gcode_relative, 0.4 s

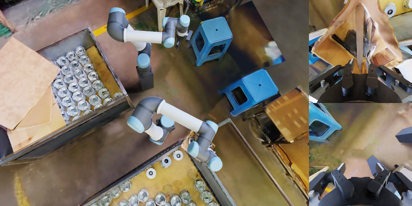R -329 -282 488, 2 1 -100, 68 73 2, 85. L -127 535 567, -9 -41 -91, 99 -11 -5, 35. Camera 173 447 1809, -9 -23 -97, -93 36 0

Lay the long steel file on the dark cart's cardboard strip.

T2 G91 G1 X-2.4 Y-9.0 Z-18.3 A-0.1 B0.2 C-0.4 S34.8
